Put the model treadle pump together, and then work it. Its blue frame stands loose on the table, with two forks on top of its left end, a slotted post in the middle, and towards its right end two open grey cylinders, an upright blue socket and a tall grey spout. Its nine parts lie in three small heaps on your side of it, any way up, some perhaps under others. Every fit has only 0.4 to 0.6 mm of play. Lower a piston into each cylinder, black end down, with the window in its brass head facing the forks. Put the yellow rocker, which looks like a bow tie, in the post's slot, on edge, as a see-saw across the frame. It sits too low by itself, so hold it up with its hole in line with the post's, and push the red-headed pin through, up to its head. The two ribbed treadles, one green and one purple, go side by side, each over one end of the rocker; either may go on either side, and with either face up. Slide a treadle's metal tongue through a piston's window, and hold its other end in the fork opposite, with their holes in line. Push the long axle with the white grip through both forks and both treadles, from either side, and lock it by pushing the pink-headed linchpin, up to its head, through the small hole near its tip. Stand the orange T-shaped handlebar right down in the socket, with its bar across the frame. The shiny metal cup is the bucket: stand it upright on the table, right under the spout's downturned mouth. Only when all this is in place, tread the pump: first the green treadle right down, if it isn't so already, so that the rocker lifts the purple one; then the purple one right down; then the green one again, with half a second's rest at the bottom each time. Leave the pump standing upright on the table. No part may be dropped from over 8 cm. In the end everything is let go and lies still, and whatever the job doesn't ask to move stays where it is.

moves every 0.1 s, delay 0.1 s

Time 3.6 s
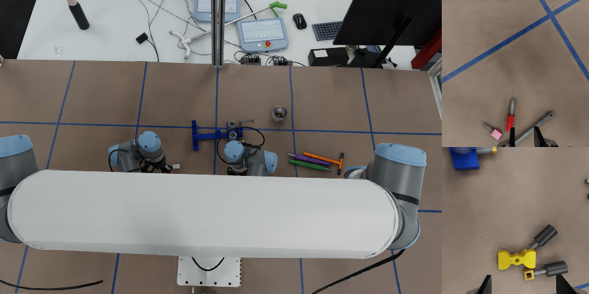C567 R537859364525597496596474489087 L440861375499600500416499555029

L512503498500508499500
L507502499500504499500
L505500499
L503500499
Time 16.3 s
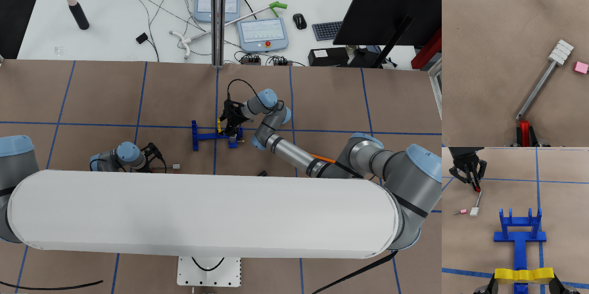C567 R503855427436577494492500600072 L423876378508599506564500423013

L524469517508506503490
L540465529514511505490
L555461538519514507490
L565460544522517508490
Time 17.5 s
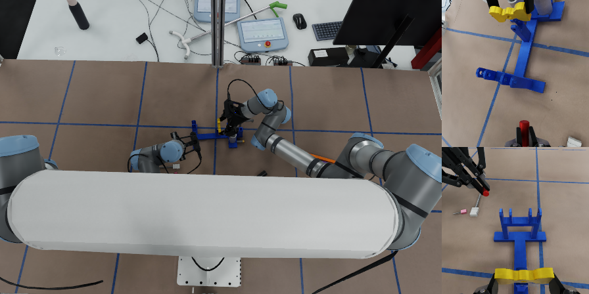C567 R503855427436577494492500600072 L463849405498586550530548418013

L570497546522515517490
L557517541517512514490
L545531536514509511490
L528537534509506507490
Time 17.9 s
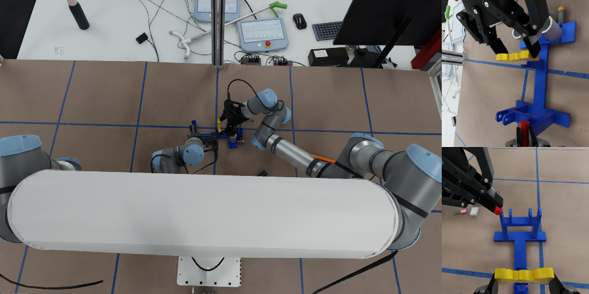C567 R503855427436577494492500600072 L479847416495575566512566426013

L516540533505503504490
L507534528503502502490
L502527524
L499517518
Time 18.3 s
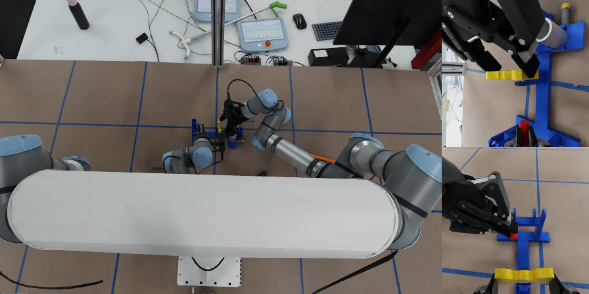C567 R503855427436577494492500600072 L485856423494571570506570429013

L499510512
L499505507
L499503505
L499502502
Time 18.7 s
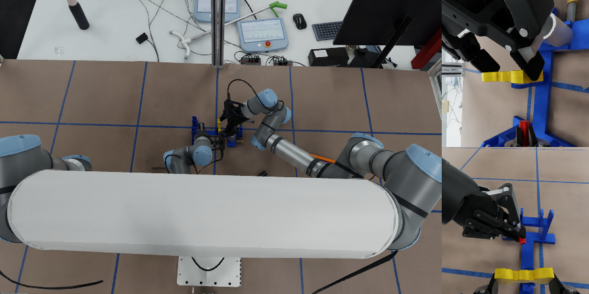C567 R503855427436577494492500600072 L485859426495571571506571430013

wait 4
L500498498
L501497497
L506495496
L512493495
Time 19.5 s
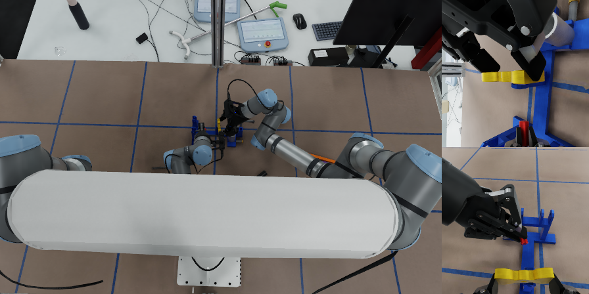C567 R503855427436577494492500600072 L485859427494571571506571430013

L516490489
L519489482
L515487466499499499490
L510485452
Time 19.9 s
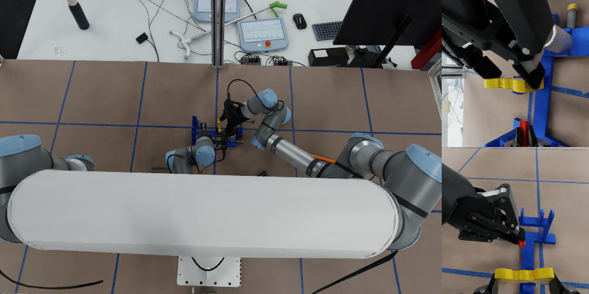C567 R503855427436577494492500600072 L488857425494571571506571430013

L502491447495491491490
L494499446492484484490
L486511451487474475490
L482519455483465469490
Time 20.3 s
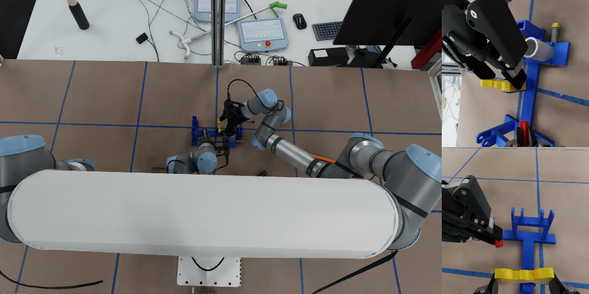C567 R503855427436577494492500600072 L489855414495573568515568428013

L480525458480458466490
L478527460478453465490
L476528462477449466490
L476528462476447468490
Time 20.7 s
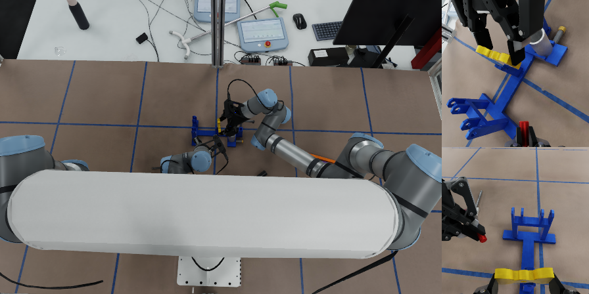C567 R503855427436577494492500600072 L485860404497584554554547430013

L477527464476447472490
L478526465477448475490
L480523469479453480490
L482521473481458484490
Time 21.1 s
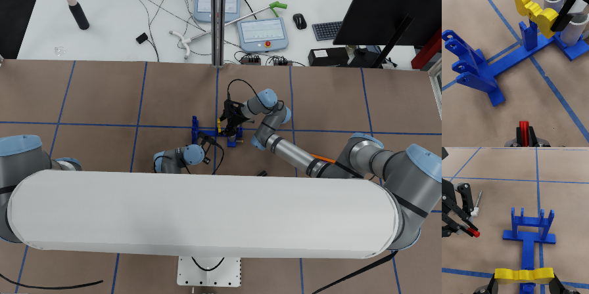C567 R503855427436577494492500600072 L480867396500594535588517455013

L486518479486468489490
L489518484489476493490
L491518489493484496490
L493518492495490497490
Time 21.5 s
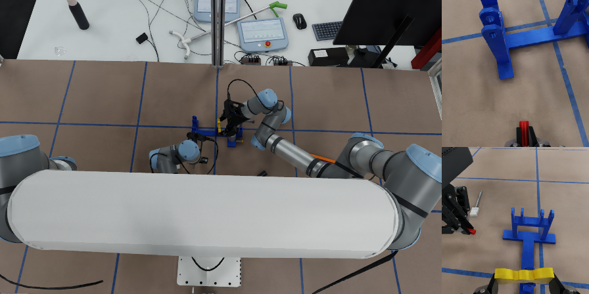C567 R503855427436577494492500600072 L477871391502598522598502482013

L494517495497494499490
L495517497498496499490
L496513498
L496509498
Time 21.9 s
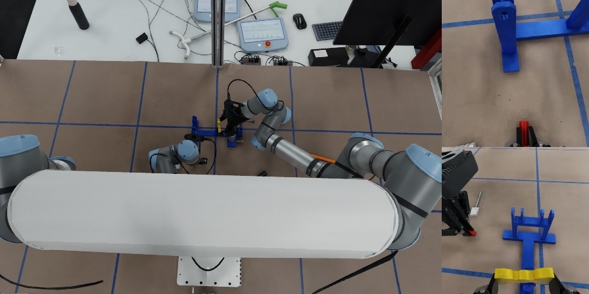C567 R503855427436577494492500600072 L476875390503598519599500488013

L496506498
L496504497
L497503497
L497503497
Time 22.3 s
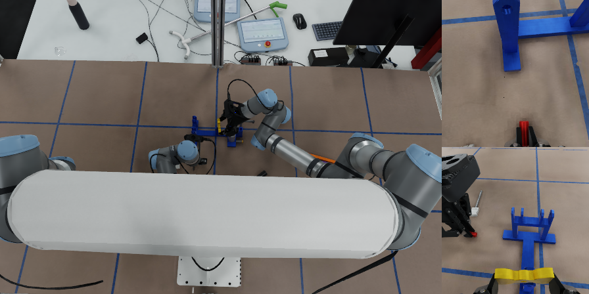C567 R503855427436577494492500600072 L476876390503598519599499489013

L497502497
L498502498
L498501498
L499501498
R499500502500503500490 L499501498500501501516
